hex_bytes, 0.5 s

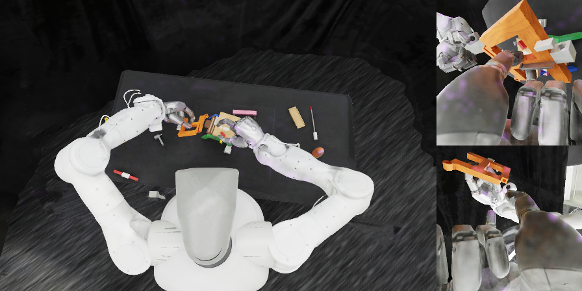R -1 1006 372, -89 43 18, 11 56 -82, 32, tips -46 -75 199, -44 -115 199, -24 -78 98, -3 -82 92, 18 -87 80. L -121 1065 424, 56 70 -44, 6 49 87, 13, tips -41 82 193, -42 103 194, -25 75 101, -5 78 96, 15 80 86. Camera 1288, -1 96 30, 100 1 0

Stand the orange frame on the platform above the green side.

7DF88F8387AD84D6FDA348008008008008008008008008008008008008008008007756D48B98BF79779AFFF800800800800800800800800800800800800800800800
